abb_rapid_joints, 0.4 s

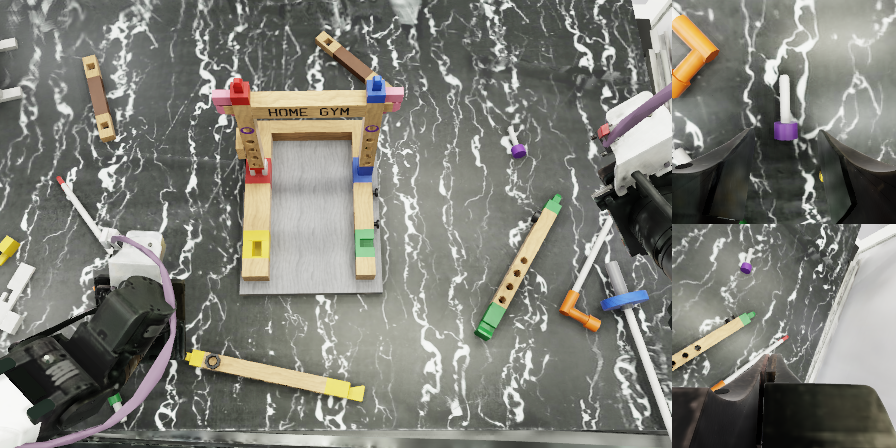R joints -5 61 55 -30 -10 -39, 323 -330 236, 82 9 -57, 40 -81 44, 0. L joints -39 63 22 -19 -21 -34, 196 198 28, 59 -1 -80, 0 -100 1, 48. Camera 61 -27 803, 34 0 -94, 4 -100 2
T_ROB_R: MoveAbsJ [-5.3,60.9,55.4,-30.2,-10.3,-39.4], vmax, fine, tool0;
T_ROB_R: g_MoveTo 0.0;
T_ROB_L: MoveAbsJ [-39.3,63.0,22.1,-18.6,-21.5,-34.0], vmax, fine, tool0;
T_ROB_L: g_MoveTo 48.0;

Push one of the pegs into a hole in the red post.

T_ROB_L: MoveAbsJ [-38.1,64.2,20.0,-14.1,-21.0,-32.8], vmax, fine, tool0;
T_ROB_L: g_MoveTo 49.0;
